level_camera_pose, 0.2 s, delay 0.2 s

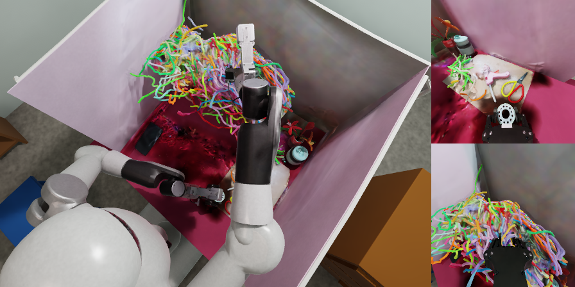R 68 675 431, -8 65 75, 100 2 10, 28. L 14 1066 42, 70 71 -9, -13 0 -99, 50. Camera 1118, 0 97 26, 100 0 0
R517669358492565575600502510028 L503767260570571491487500401050

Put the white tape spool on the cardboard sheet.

R512684358494572569599496514000 L503775259569572490486500401063
